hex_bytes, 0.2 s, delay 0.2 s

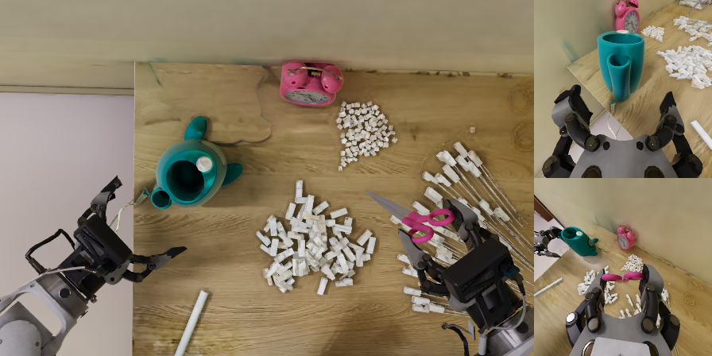R 260 730 -106, -50 46 74, 83 2 55, 61. L -81 883 -112, 70 33 63, 68 -2 -74, 119. Camera 949, 9 99 -7, 100 -9 0

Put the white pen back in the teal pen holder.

800800800800800800D5B7D88C17B98635EF766004
